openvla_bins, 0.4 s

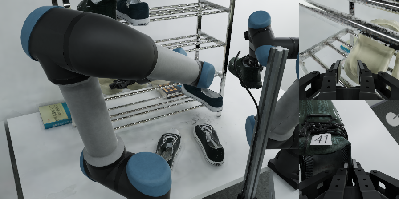R 467 -137 1294, 29 50 82, 96 -15 -25, 5. L -128 -60 1159, -81 26 53, 38 -46 81, 27. Camera 787, 0 -87 -49

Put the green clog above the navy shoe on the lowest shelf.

128 128 128 128 128 128 0 119 131 134 128 128 128 83
